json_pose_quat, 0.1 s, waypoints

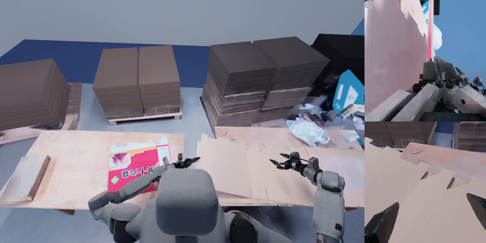R 420 -577 212, 71 39 -59, 49 -87 1, 88. L 442 -104 107, 48 -87 -12, -2 -15 99, 2. Camera -88 15 1165, 63 1 -78, 4 -100 2
{"right": {"position": [0.420, -0.577, 0.212], "rotation": [0.110, -0.862, -0.230, -0.438], "gripper": 0.088}, "left": {"position": [0.442, -0.104, 0.107], "rotation": [0.634, 0.732, 0.156, 0.192], "gripper": 0.002}}

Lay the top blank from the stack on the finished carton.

{"right": {"position": [0.420, -0.575, 0.212]}, "left": {"position": [0.440, -0.076, 0.115], "rotation": [0.635, 0.731, 0.156, 0.192], "gripper": 0.000}}
